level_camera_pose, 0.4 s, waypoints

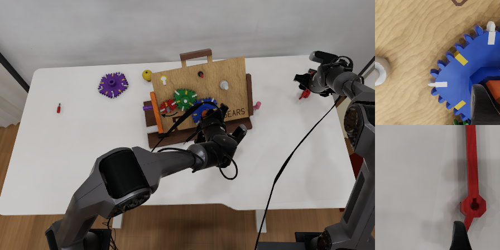R 388 790 491, 16 91 38, 91 1 -41, 42. L 18 730 361, -13 64 76, -58 57 -58, 25. Camera 873, -5 91 41, 100 6 0
R597698373516591538591501459042 L505682340487564576442557442025

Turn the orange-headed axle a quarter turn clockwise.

L504683341485564575434550444000
